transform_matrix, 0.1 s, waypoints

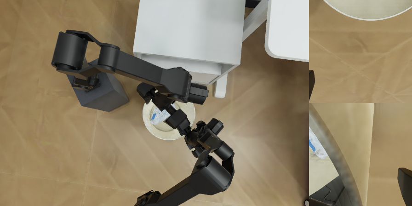R 246 -122 -212, -21 19 -96, 9 -97 -21, 33. L 175 29 34, -35 -19 -92, 28 -95 9, 86. Camera 155 -6 749, 4 9 -100, 89 -46 -1
right matrix: 0.973 0.091 -0.213 0.246 0.132 -0.973 0.187 -0.122 -0.190 -0.210 -0.959 -0.212; gripper: 0.033
left matrix: 0.893 0.283 -0.350 0.175 0.227 -0.955 -0.193 0.029 -0.389 0.093 -0.917 0.034; gripper: 0.086

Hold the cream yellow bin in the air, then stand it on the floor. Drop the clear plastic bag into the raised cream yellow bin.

right matrix: 0.974 0.088 -0.207 0.245 0.127 -0.975 0.180 -0.123 -0.186 -0.202 -0.962 -0.212; gripper: 0.051
left matrix: 0.892 0.280 -0.356 0.175 0.220 -0.955 -0.199 0.029 -0.396 0.099 -0.913 0.034
